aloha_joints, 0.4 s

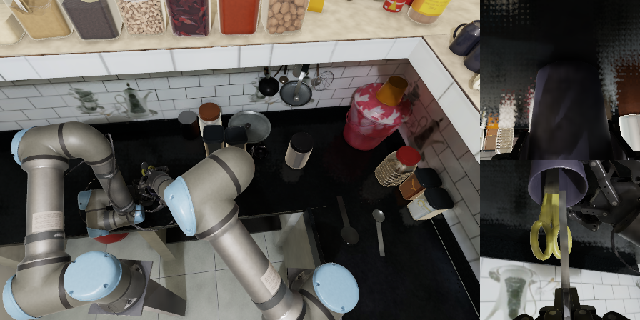R joints 136 -34 104 -219 -91 -179, 436 331 247, 59 60 -54, -71 71 2, 8. L joints 106 -13 122 -221 -150 -116, 441 338 70, 43 -76 -48, 87 50 0, 73. Camera -103 -50 1199, 55 0 -84, 4 -100 3
[1.858, -0.234, 2.131, -3.858, -2.615, -2.025, 0.84, 2.381, -0.596, 1.816, -3.818, -1.595, -3.119, 0.09]

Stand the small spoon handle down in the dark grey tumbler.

[1.858, -0.234, 2.131, -3.858, -2.615, -2.025, 0.38, 2.383, -0.554, 1.793, -3.807, -1.598, -3.120, 0.01]
